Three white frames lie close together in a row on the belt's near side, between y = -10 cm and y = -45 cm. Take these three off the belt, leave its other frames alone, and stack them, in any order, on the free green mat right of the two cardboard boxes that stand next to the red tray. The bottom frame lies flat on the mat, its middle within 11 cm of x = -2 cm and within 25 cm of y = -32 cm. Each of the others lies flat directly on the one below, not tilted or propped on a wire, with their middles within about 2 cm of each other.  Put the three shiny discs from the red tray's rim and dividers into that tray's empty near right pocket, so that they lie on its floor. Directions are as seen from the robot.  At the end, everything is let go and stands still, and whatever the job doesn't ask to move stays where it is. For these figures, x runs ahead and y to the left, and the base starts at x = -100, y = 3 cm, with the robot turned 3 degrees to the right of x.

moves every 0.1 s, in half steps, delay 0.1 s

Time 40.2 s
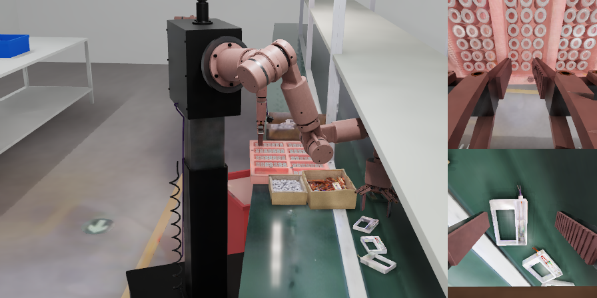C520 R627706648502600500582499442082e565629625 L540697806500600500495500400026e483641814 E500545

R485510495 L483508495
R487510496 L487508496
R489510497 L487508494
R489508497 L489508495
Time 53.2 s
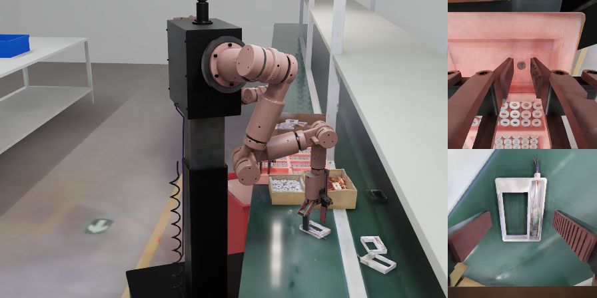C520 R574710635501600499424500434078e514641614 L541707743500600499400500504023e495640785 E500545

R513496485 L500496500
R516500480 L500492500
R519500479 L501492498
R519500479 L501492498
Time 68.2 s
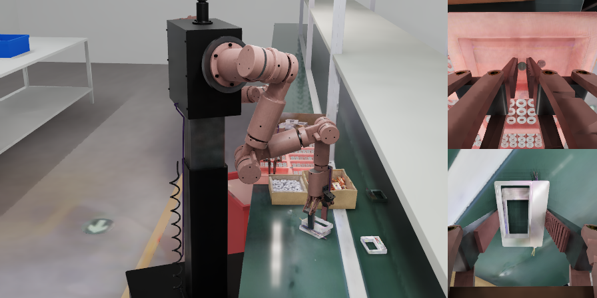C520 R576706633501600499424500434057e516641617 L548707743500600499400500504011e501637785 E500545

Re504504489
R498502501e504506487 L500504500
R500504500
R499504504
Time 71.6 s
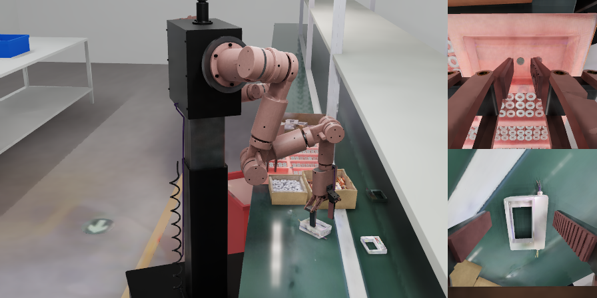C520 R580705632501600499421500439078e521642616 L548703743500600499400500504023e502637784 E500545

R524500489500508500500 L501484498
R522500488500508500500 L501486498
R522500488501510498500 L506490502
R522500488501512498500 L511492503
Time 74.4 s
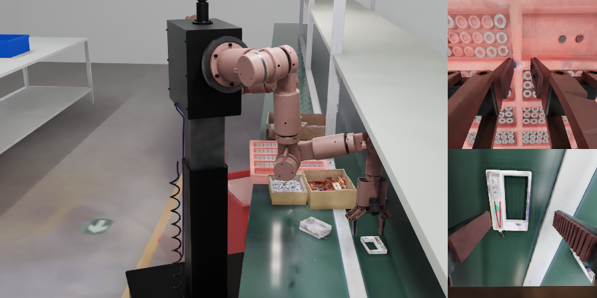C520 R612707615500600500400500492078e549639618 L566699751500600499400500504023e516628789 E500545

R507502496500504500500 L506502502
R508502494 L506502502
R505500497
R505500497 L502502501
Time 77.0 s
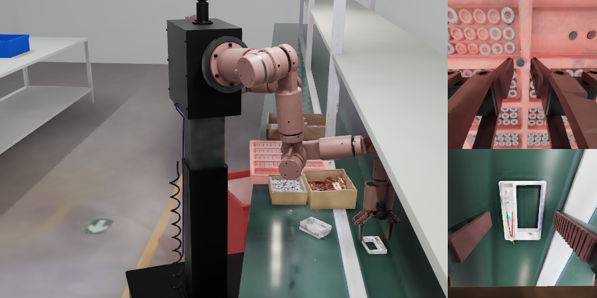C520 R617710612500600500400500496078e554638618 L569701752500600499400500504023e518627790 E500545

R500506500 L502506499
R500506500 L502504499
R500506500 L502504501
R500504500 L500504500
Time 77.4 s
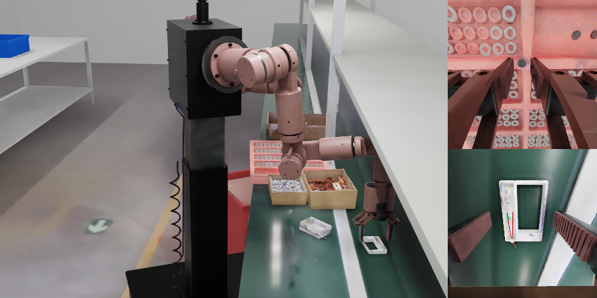C520 R617711612500600500400500495078e553638618 L569702752500600499400500504023e518627789 E500545

R500504500 L500504500
R500506500 L500506500
R500508500 L500506500
R500506500 L500506500
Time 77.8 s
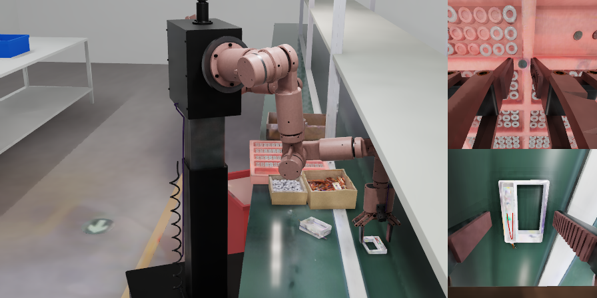C520 R617712612500600500400500495078e553638618 L569702752500600499400500504023e518627789 E500545

R500506500 L500506500
R500506500 L500506500
R498506499 L500506500
R500504500 L500504500
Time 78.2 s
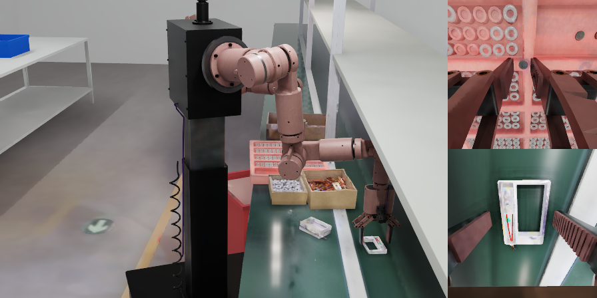C520 R617713612500600500400500495078e553638618 L570703752500600499400500504023e518627789 E500545

hold
hold
hold
hold
R500502500500500500466 L500502500500500500486
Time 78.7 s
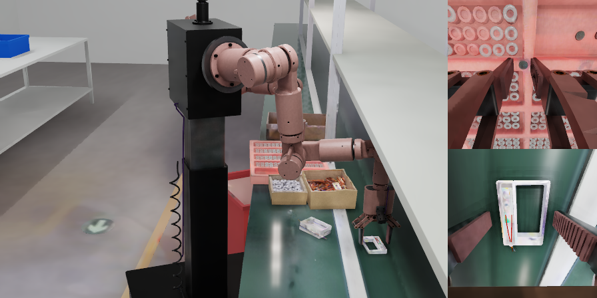C520 R617713612500600500400500495078e553638618 L570703752500600499400500504023e518627789 E500545

R500502500500500500466 L500502500500500500486
R500502500500500500476 L500502500500500500491
R500502500500500500488
R500500500500500500488
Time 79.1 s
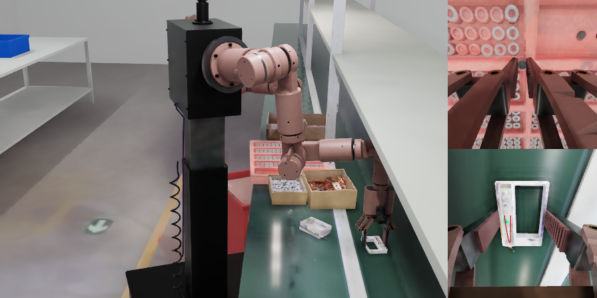C520 R617713612500600500400500495057e553638618 L570703752500600499400500504011e518627789 E500545

R500500500500500500488
R500490500 L500492500
R500478500 L500482500
R500474500 L501480498
R500478500 L501484498
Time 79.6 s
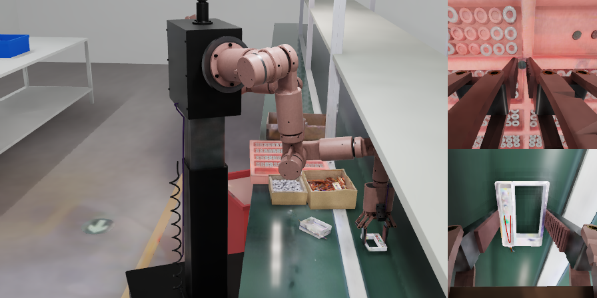C520 R617710612500600500400500496057e553638618 L569701752500600499400500504011e518627789 E500545

R502490499 L500492500
hold
hold
hold
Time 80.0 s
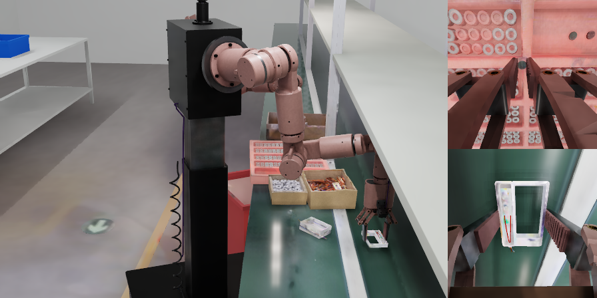C520 R617708612500600500400500496057e554638618 L569699752500600499400500504011e518627789 E500545

hold
R490498505500496500490 L497502497
R479494513500492500490 L492502493
R475494513500492500490 L490502493
R476496511500490500490 L488502492
R476496511500490500490 L488502492
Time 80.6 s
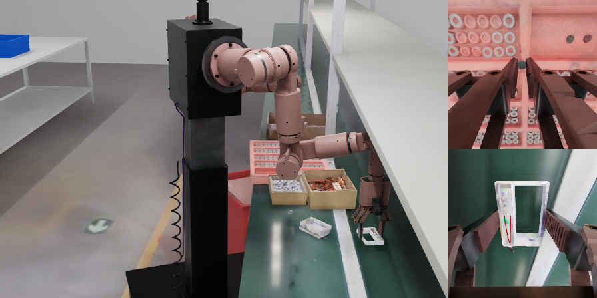C520 R613706614500600499400500490057e551639619 L568699750500600499400500504011e518627789 E500545

R477494514500492500490 L489502495
R479494513500492500490 L489502495
R478496512500488500490 L490502493
R478496512500486500490 L490502493
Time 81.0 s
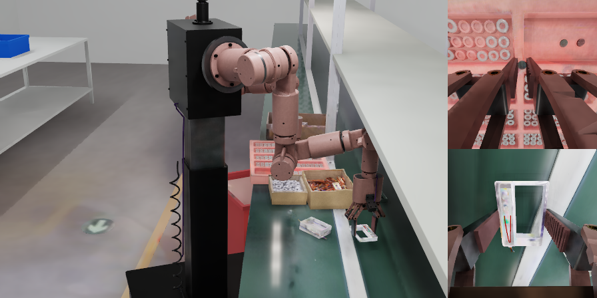C520 R608705616500600499401500483057e546640620 L566699749500600499400500504011e516628788 E500545

R478494512500488500490 L490502493
R476494511500488500490 L490502493
R478496512500488500490 L490502493
R478496512500486500490 L488502492
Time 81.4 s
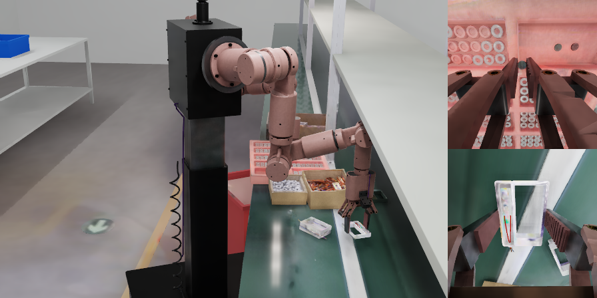C520 R603704619501600499404500473057e542641619 L564699747500600499400500504011e515629787 E500545

R475496513500486500490 L488500492
R475496513500486500490 L490502493
R478498512500486500490 L489502495
R478500512500486500490 L489502495
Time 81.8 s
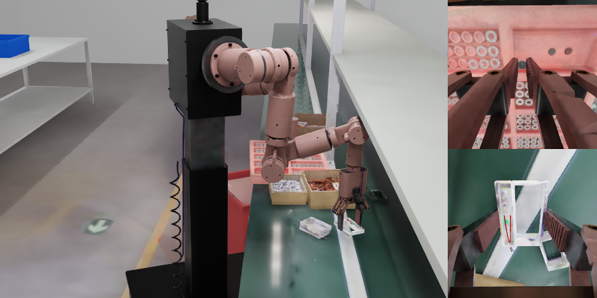C520 R598702622501600499407500463057e537641619 L561699746500600499400500504011e513630787 E500545

R476500511500486500490 L490502493
R475500513500486500490 L490502493
R475502513500486500490 L490502493e498504506
R478502512500488500490 L488502492e498504506
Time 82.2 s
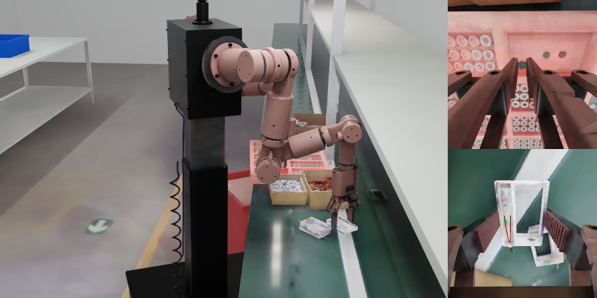C520 R593702625501600499412501453057e533642618 L559700744500600499400500504011e512631786 E500545

R478500512500488500490 L491504495
R475502513500486500490 L492506493
R475502513500488500490 L490506493
R476500511500490500490e479498508 L493510496
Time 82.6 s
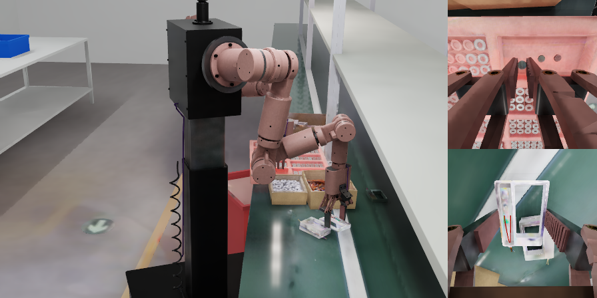C520 R588702627501600499417500444057e528642617 L557700743500600499400500504011e512632786 E500545

R476502511499490502490 L496512499
R485502508499494502490 L498508499
R489500507500496500490 L498508499
R484500510500496500490 L500510500
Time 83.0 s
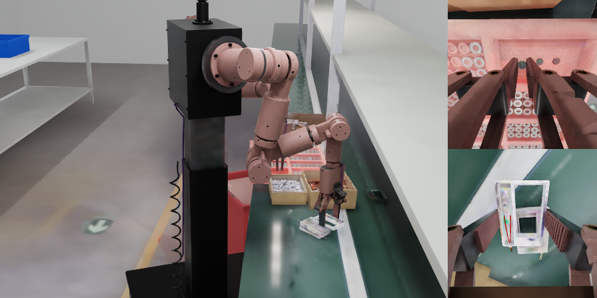C520 R584702630501600499420500439057e525642618 L556702742500600499400500504011e511632786 E500545

R483502509500496500490 L500510500
R483502509500496500490 L500510500
R485502508 L500508500
R488502507500496500490 L499508502
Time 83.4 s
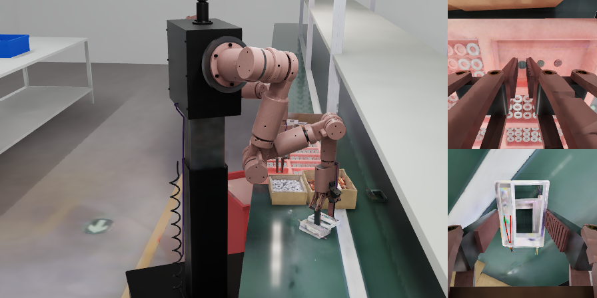C520 R580702632500600499422500437057e522641618 L556704742500600499400500504011e510632786 E500545

R488500507 L500508500
R488500505 L500506500
R490502505500498500490 L500506500
R492502506 L499506502
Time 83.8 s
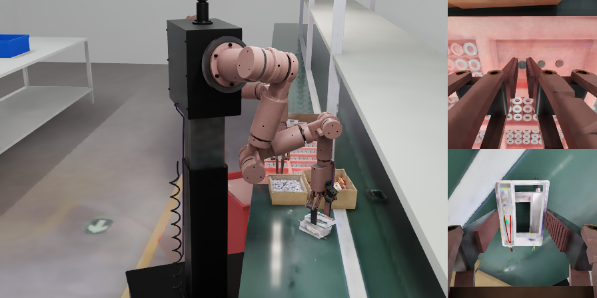C520 R578702633501600499424500435057e519641618 L556705742500600499400500504011e510633786 E500545

R493502504 L499504502
R493500502500498500490e500504487 L500504500
R495502503e500504485 L500504500
R496504501 L500504500
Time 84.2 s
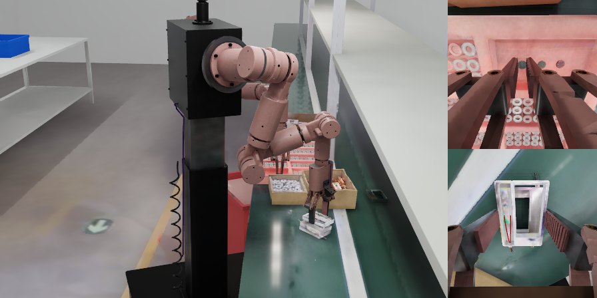C520 R576702634501600499425500434057e518641617 L556706742500600499400500504011e510633787 E500545

R493502502 L500504500
R495502503
R497502503 L500504500e491506495
R497502503 L500504500e491506495
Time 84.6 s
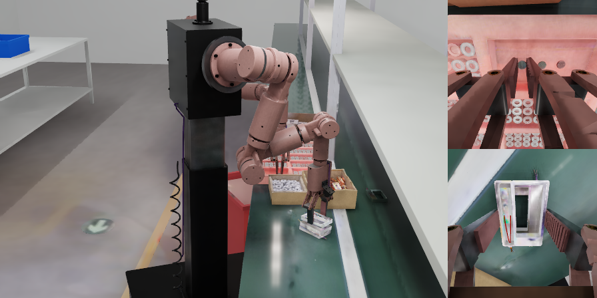C520 R575703634501600499425500434057e517641617 L556706742500600499400500504011e510633786 E500545

R496502501
R496502501 L500502500
R499504502 L500504500
R500506500 L500504500
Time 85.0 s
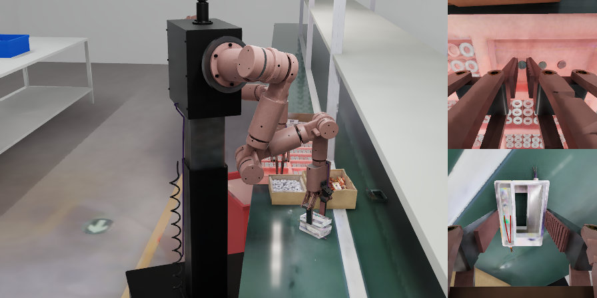C520 R575703635501600499425500434057e517641616 L556707742500600499400500504011e509633786 E500545

R498506499e502504488
R498506501e502504488 L500504500
R500506500 L500504500
R500504500 L500504500
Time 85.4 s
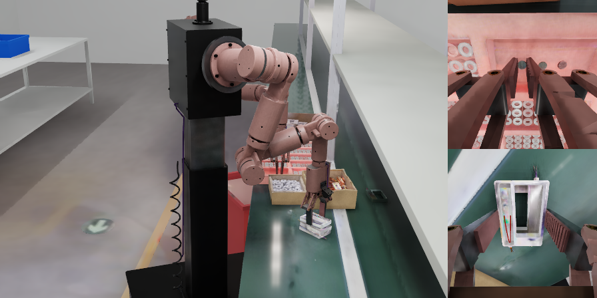C520 R575704635501600499425500434057e517641615 L556707742500600499400500504011e509633786 E500545

R500504500
hold
hold
hold
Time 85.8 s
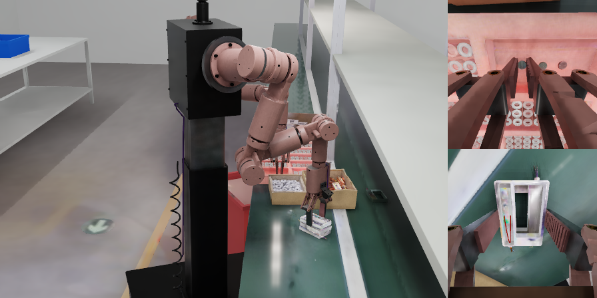C520 R575704635501600499425500434057e517641615 L556707742500600499400500504011e509633786 E500545

hold
R500502500500500500517 L500502500500500500513
R500500500500500500517 L500502500500500500513
R498500499500500500514 L500502500500500500509
hold
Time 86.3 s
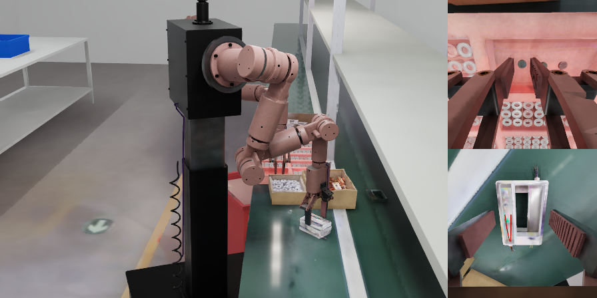C520 R575704635501600499425500434071e517641615 L556708742500600499400500504022e509633786 E500545

hold
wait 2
R500492500 L500490500
R500482500 L500476500
R497482503 L500474500
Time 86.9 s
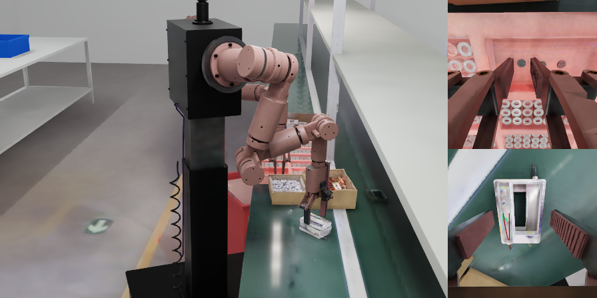C520 R574703635501600499425500434073e517641615 L555706743500600499400500504023e509633786 E500545

R494482505 L501476498
R492482506 L501476504
R492484506 L501476511
R489484507 L502480513
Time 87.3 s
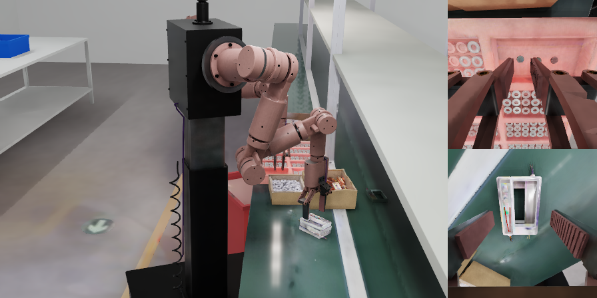C520 R573699636501600499425500434073e517641616 L555701743500600499400500504023e510633786 E500545

R489486509 L501482517
R489486509 L500482519
R489484507e504504495 L503482518
R489484507e507504492 L503480518
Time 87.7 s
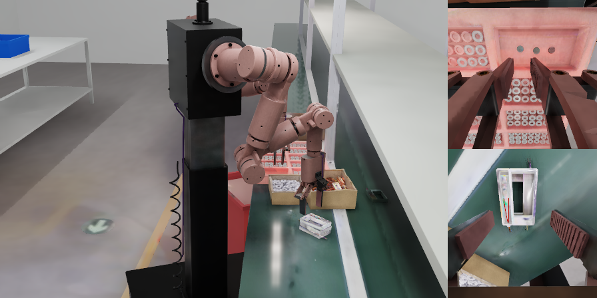C520 R570696637501600499425500434073e516641617 L555696747500600499400500504023e510633788 E500545

R489486507 L502480520
R489486507 L500482519
R494492505 L501492509
hold
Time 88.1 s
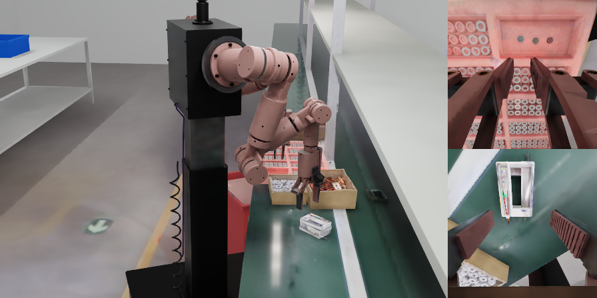C520 R568692639501600499425500434073e517641617 L555692751500600499400500504023e511632790 E500545

hold
hold
hold
hold
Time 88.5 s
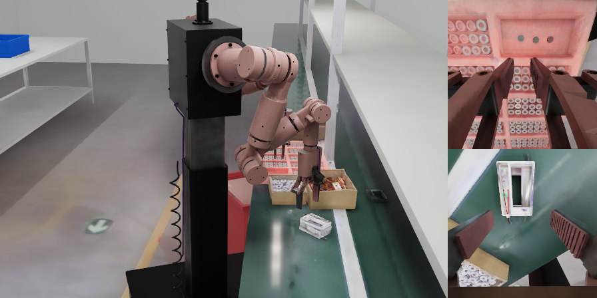C520 R568692639501600499425500434073e517641617 L556692751500600499400500504023e511632790 E500545

hold
hold
hold
hold
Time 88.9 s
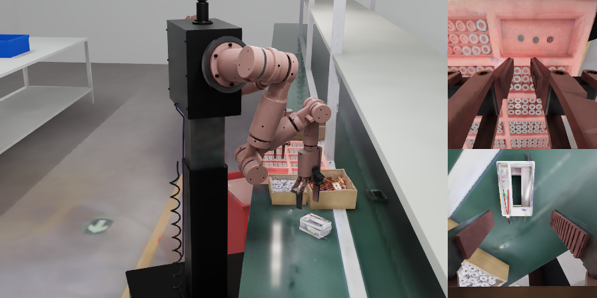C520 R568692639501600499425500434073e517641617 L556692751500600499400500504023e511632790 E500545

hold
hold
hold
hold
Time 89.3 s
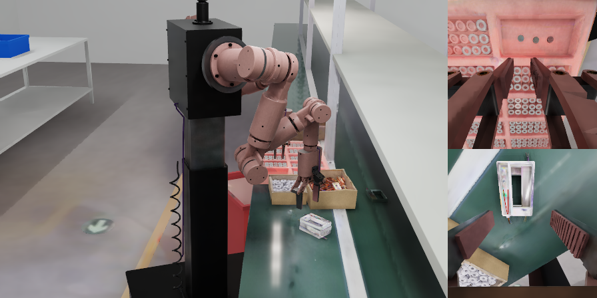C520 R568692639501600499425500434073e517641617 L556692751500600499400500504023e511632790 E500545

done
